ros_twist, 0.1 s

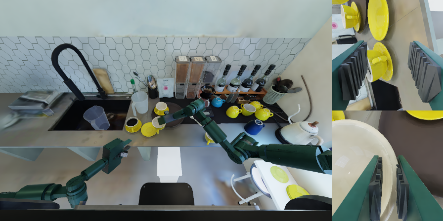R 523 21 112, 39 43 -81, 49 -85 -22, 11. L 356 233 98, 76 -36 -54, -50 23 -84, 39. Base. Camera 62 0 747, 66 0 -75, 0 -100 0

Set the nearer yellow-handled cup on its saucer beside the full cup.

right_twist: {linear: {x: 0.034, y: 0.151, z: -0.079}, angular: {x: -0.04, y: -0.04, z: 0.01}}
right_gripper: {position: 0.000}
left_twist: {linear: {x: 0.000, y: 0.000, z: 0.000}, angular: {x: 0.00, y: 0.00, z: 0.00}}
left_gripper: {position: 0.040}
cmd_vel: {linear: {x: 0.000, y: 0.000}, angular: {z: 0.00}}
